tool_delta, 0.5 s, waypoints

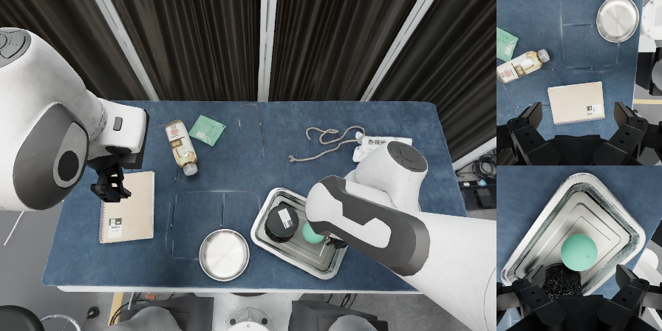R 176 758 140, -23 96 -16, 23 -11 -97, 85. L -241 541 204, 0 100 0, -2 0 -100, 85. Camera 857, -1 93 37, 100 1 0

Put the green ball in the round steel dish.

R506498563498502502501 L500500500
